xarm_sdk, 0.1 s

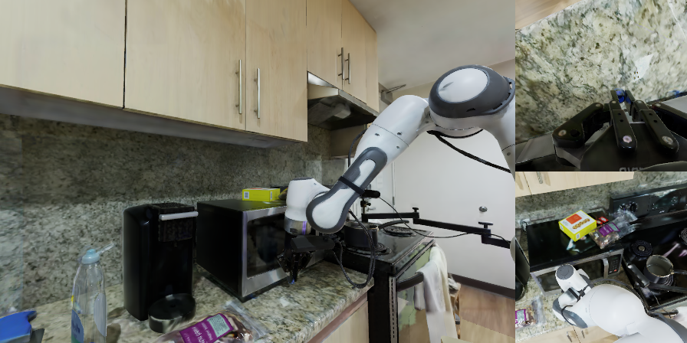R 560 -149 17, 14 -10 -99, 66 75 2, 17. Camera 327 539 353, 47 -88 4, -88 -47 0
arm.set_servo_cartesian([560.1, -149.4, 16.8, 179.0, 9.8, 138.3])
arm.set_gripper_position(159)

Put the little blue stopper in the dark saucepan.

arm.set_servo_cartesian([559.4, -150.1, 19.4, 179.3, 9.9, 138.4])
arm.set_gripper_position(0)
